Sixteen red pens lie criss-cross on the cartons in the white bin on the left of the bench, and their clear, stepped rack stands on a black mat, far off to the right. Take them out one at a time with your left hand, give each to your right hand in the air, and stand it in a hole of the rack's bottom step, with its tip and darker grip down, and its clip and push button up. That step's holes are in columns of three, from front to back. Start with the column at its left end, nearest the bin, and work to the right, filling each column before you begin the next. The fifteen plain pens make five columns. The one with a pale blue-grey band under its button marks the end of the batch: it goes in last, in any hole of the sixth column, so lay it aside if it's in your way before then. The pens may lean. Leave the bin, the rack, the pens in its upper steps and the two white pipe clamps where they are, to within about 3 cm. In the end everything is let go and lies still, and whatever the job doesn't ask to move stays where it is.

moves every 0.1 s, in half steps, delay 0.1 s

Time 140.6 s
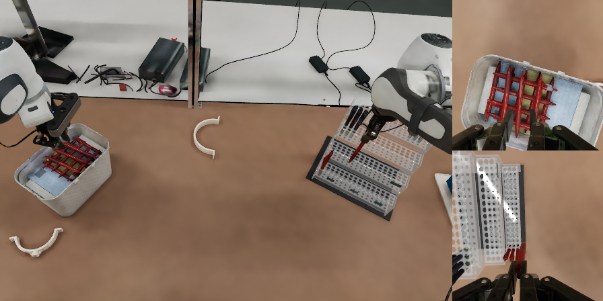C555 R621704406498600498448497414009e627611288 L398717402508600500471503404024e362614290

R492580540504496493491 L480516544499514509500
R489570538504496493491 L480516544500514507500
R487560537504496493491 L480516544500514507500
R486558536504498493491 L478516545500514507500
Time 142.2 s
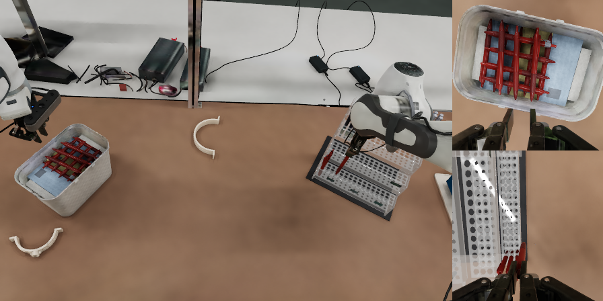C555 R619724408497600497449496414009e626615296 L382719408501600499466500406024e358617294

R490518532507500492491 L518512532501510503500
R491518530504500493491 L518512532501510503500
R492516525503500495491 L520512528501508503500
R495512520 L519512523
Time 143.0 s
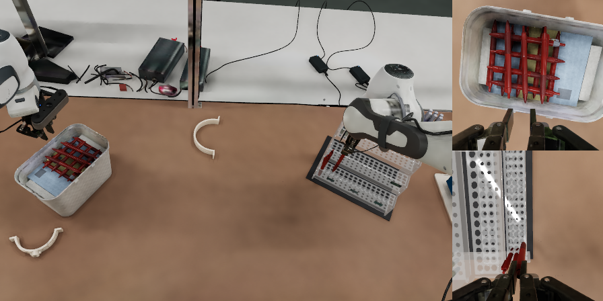C555 R618727412500600500449500414009e625617299 L384721412500600500461500408024e358620299

R502496497 L496494495
R500498496 L497496493
R500500493 L497498493
R500500493 L497498493
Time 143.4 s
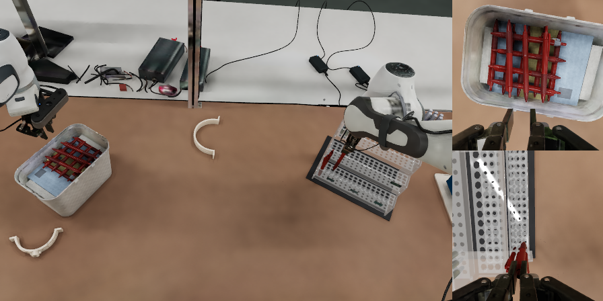C555 R618727412500600500449500414009e625617299 L384721413500600500462500407024e358620299

R500498496 L497498493
L498498492
L498498492
L497498493
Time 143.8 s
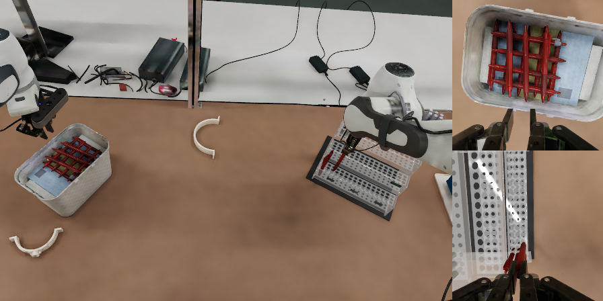C555 R618727412500600499449500414009e625617299 L384721413500600500462500407024e358620299

L497500493
L499502495
L498502496
hold
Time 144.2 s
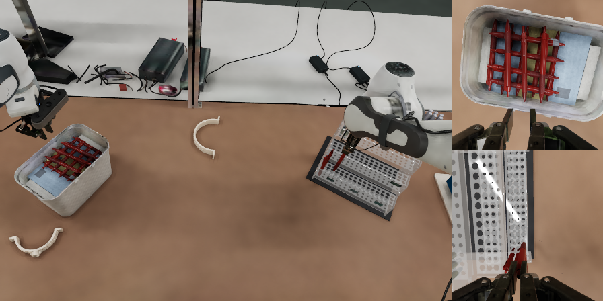C555 R618726412500600499449500414009e625617299 L384720411499600500462499407024e358619298

hold
hold
hold
L502500504
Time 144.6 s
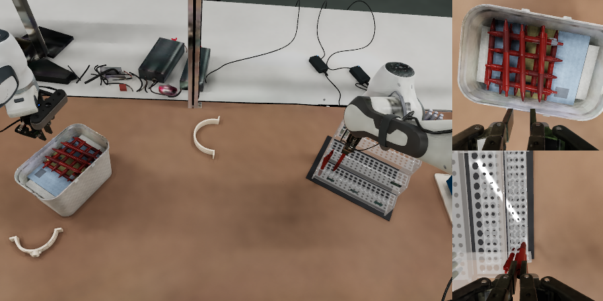C555 R618726412500600499449500414009e625617299 L384720411499600499463499407024e358619298

L502500504
L502500504
R496502500 L528512491
R493506503 L554526481
R492506505 L557528478
R490510505 L562544474
R489512510 L557548476
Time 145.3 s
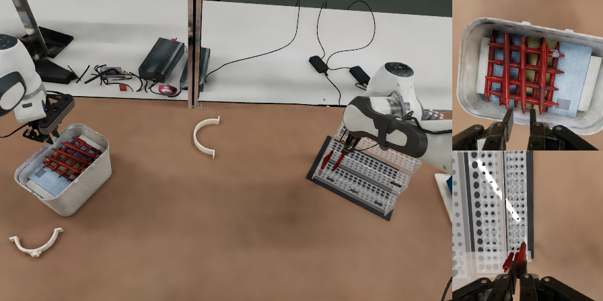C555 R617726412500600499450500414009e625617299 L391724409500600499462499407024e359619298

R489512510 L544546482
R490514513 L531548488
R489516514 L519548495500498500500
R491518515 L513548501
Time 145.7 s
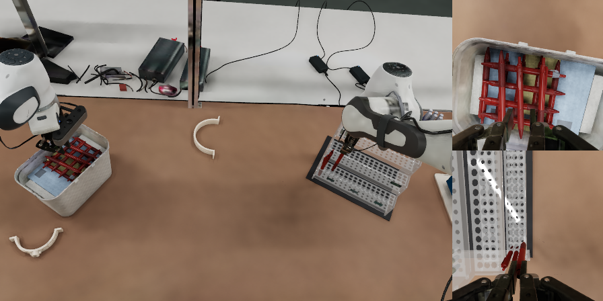C555 R616727412500600499450500413009e625617300 L397730405499600500462499407024e360619298

R491518515 L508546507
R491516515 L507544511
R492516516 L504540512
R492514516 L504536512
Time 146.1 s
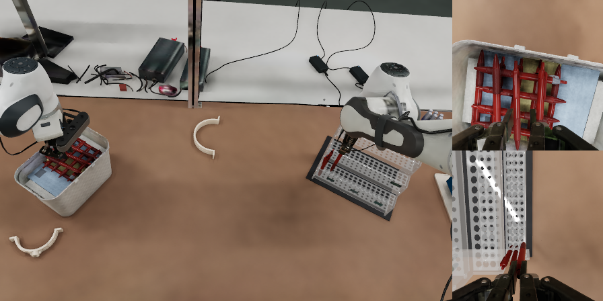C555 R615728412500600499451499413009e625618300 L397735404500600499463499407024e360620299

R492514516 L504532512
R491514515 L506532513
R491516515 L506532513
R491514515 L507526511
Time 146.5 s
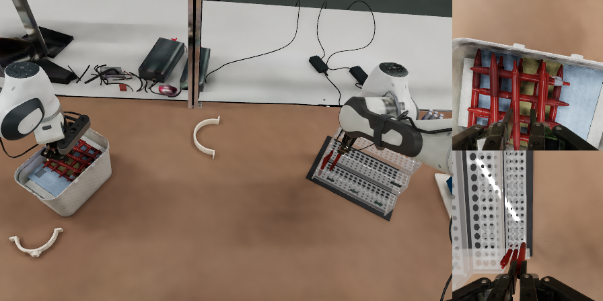C555 R615728413500600499451499413009e624618301 L397738404500600499463499407024e360621301

R493514515 L505522510
R496512514 L504516512
R496512514 L503514511
R496510514 L503514511
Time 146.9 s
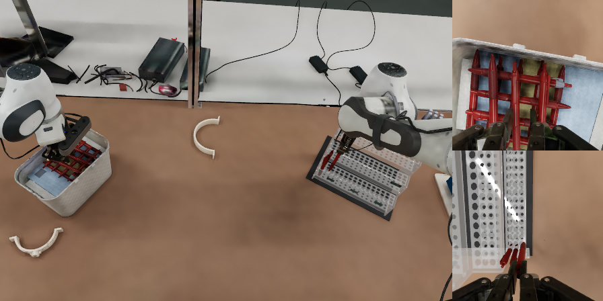C555 R615728413500600499451499413009e624618301 L397739404500600499463499407024e360621301

R496510511 L504514512
R497508510 L505512510
R496506507 L505510508
R498502503 L504504509
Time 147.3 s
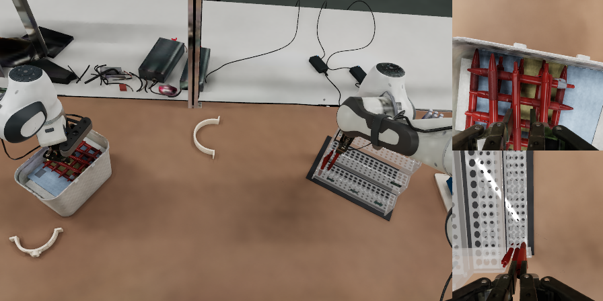C555 R614730415500600499449499414009e624619303 L398741405500600499463499407024e360622302

L502498508
L500496507
R501496498 L500496504
R501498498
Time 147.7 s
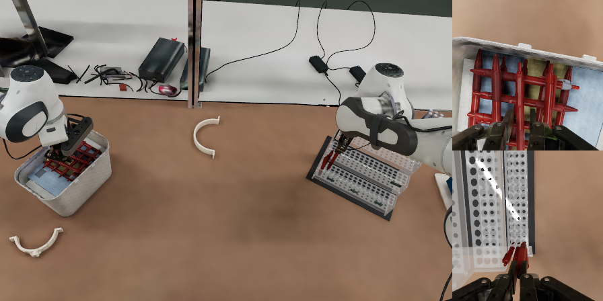C555 R614730415500600499449500414009e624619303 L398741406500600500463500407024e360623303

R502498497
R502498497 L498500496
R502498497 L499500495
R502498497 L499500495
R502498497 L499500495
R502498497 L498500496
R502498497
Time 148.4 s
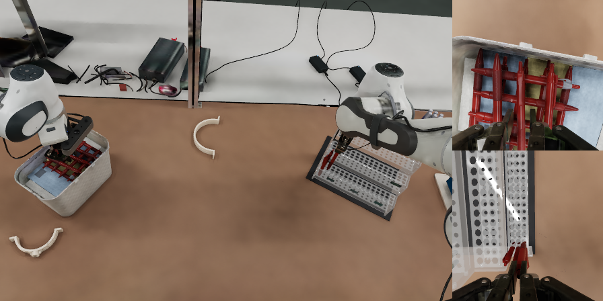C555 R614730415500600499449500414009e624619303 L398741406500600500463500407024e360623303

R502498497
R502498497
hold
R500506500 L500498500500500500476
R500516504503500499491 L500498500500500500476
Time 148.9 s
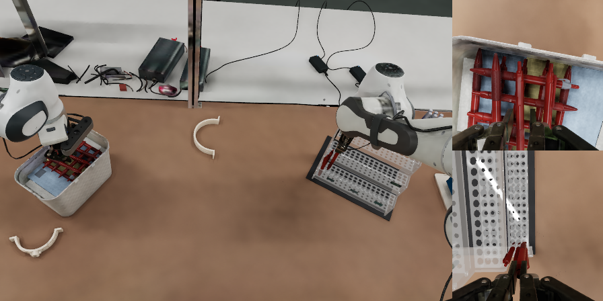C555 R614730415500600499449500414009e624619303 L398741406500600499463499407023e360623303

R500526504 L500498500500500500477
R499534502 L500498500500500500491
R498540499 L500498500500500500492
R498534499 L500498500500500500492
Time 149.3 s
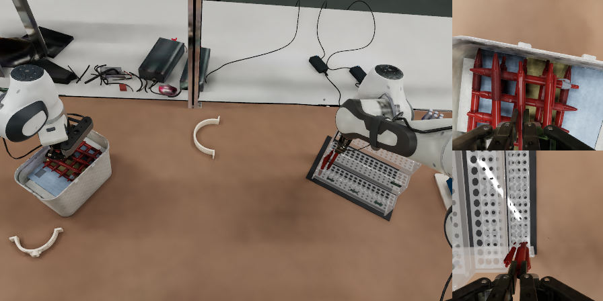C555 R614732415501600501449501414009e624620303 L398741406500600499463499407009e360623303

R498532499
R498530499
R499532497497500501491
R499532497
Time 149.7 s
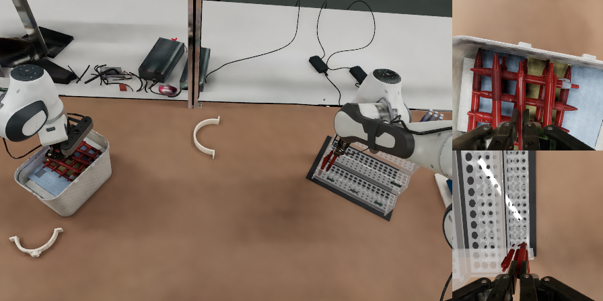C555 R614734415501600501449501414009e624620304 L398741406500600499463499407009e360623303

R499528497
R500524500
R499518502
R499516502
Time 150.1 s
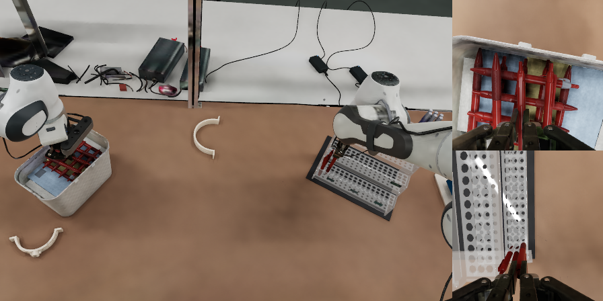C555 R614736414501600500449500414009e624620305 L398741406500600499463499407009e360623303

R499514502
R499514502
R499514502
R499510502
R499506502
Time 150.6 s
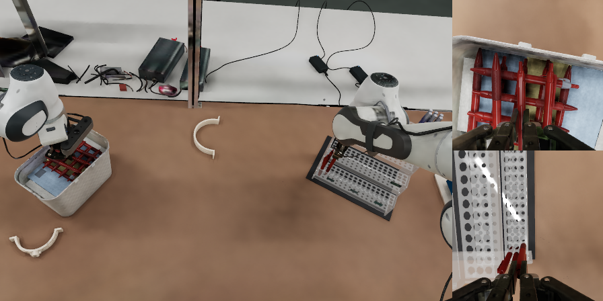C555 R614738414500600499449500414009e624621305 L398741406500600499463499407009e360623303

hold
hold
hold
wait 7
R500496500500500500535 L500470500
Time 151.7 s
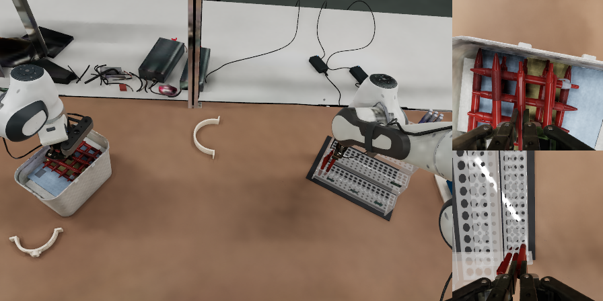C555 R614739414500600499449500414009e624621306 L398741406500600499463499407009e360622303

R500496500500500500535 L500440500
R498498499500500500535 L500436500
R498498499500500500523 L511422493
R499498497500500500511 L524416487501498494492
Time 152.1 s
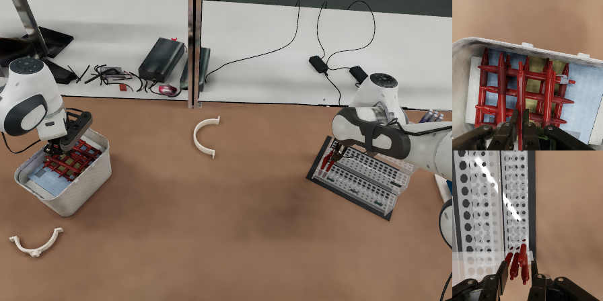C555 R614738415500600500449500414044e624621306 L398733407497600500463499407009e361621300

L530424485500498493492
R491472495 L550438479499496486492
R484444492 L568452473497492482492
R481426489 L575466473498492480492
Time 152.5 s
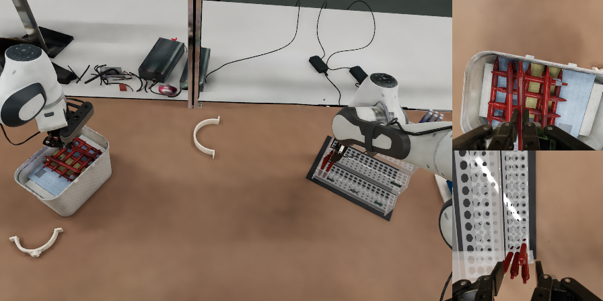C555 R614737415501600500450501414044e624620305 L404722405500600501464501407009e363618296

R462422477497498505500 L579478470497488477492
R444428469497496510500 L579484470497486477492
R431436463497492512500 L580488468498484476492
R445458467498492511500 L558492477500488481492
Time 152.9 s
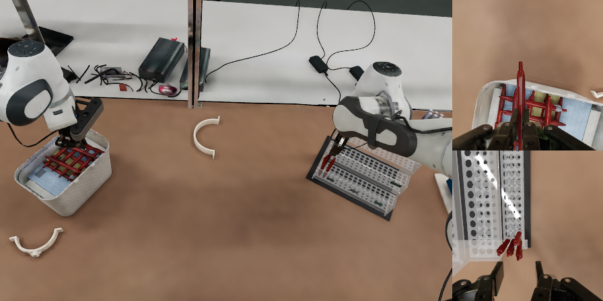C555 R607725413497600501451499413044e623618300 L416719401510600499468502405009e364617294

R440466464498488515500 L560494478501486482492
R436472459498486520500 L564494478502484480492
R427472451497482524500 L575494475502484478492
R445478455499486518500 L560496478501486482492
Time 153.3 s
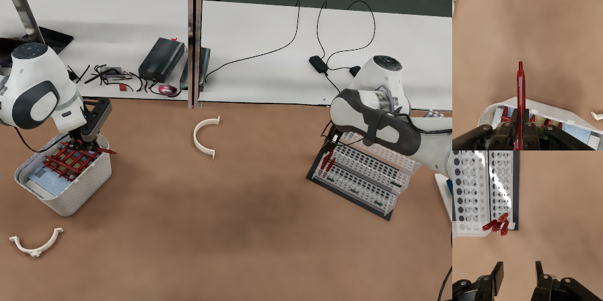C555 R598720411490599500455496411044e622616297 L424718399516599499472504404009e365616294

R442476453499484518500 L560496478501486482492
R437474450499484521500 L564494478500484481492
R425472446500482523500 L574494477501482479492
R446478454500486519500 L560496482501484482492
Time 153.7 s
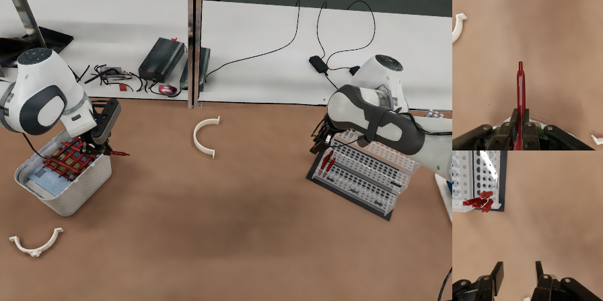C555 R587716407479598500462491408044e622614294 L434717396524597499476505403009e366616293

R444478453501486517500 L561496480501484482492
R440476452502484520500 L563494480500484481492
R428474450503482523500 L572492478499482478492
R447480456503486518500 L557494483501486482492
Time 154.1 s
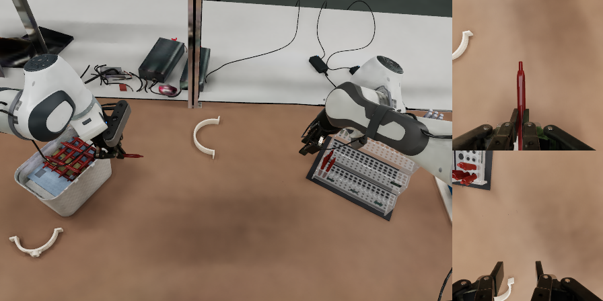C555 R574712403467594499470488405044e621613291 L446716392533595499482505402009e367616292

R445480455503486518500 L558494481501484482492
R441478455505486519500 L562494482500484481492
R428474452505484522500 L571494479498482480492
R446480458506488517500 L556496485499484483492
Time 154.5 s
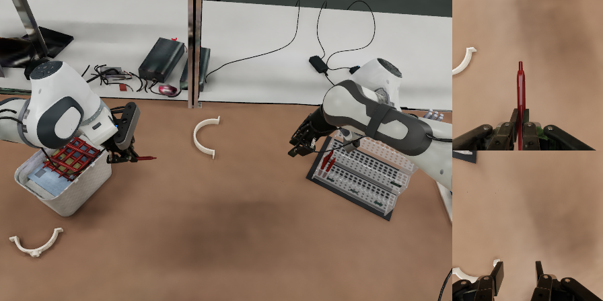C555 R564708398457590497478487403044e621612288 L455715389540592500486506401009e368615292

R443480459506488517500 L558496486499484483492
R439478458508488521500 L562496486498484480492
R428476457510486522500 L572496485497482477492
R447484464509490517500 L558498488497484482492
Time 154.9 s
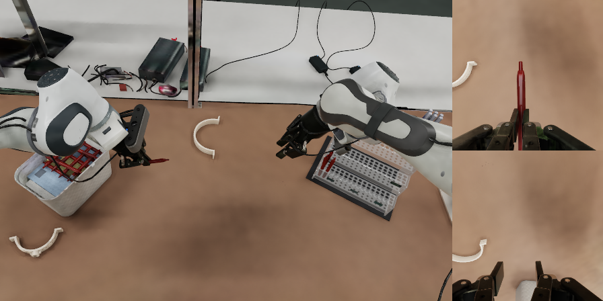C555 R553704394447585496486487402044e620611285 L465713386546589501491506401009e370615292

R445484463509490517500 L562500490495484481492
R439480461509490520500 L568500492495484478492
R430476461513488522500 L578500491494482475492
R448484466511492516500 L564504494495484481492
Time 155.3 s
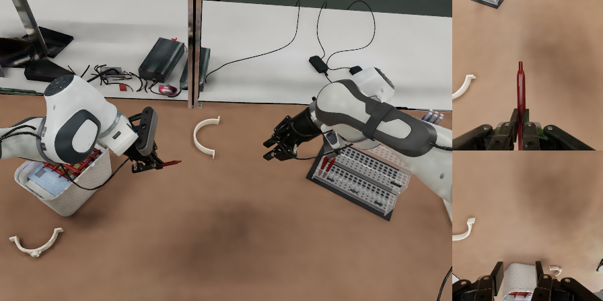C555 R542700389438579495494489401044e619610283 L474712383553585501495504400009e371616292

R446486465511492516500 L564506494495484481492
R440486464512492519500 L567504494493484480492
R428486461513490522500 L575500491493484477492
R447492468510492515500 L559502496494486483492
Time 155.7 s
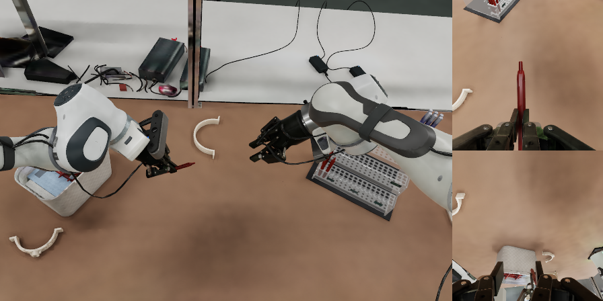C555 R533697386431573495499493400044e618610282 L483712380558582501498503400009e372617294

R444500469509494512500 L555502498495488485492
R436504471509496512500 L551502500496488488492
R424508471511496513500 L556498501496488488492
R440512476508496510500 L548498506496490491492
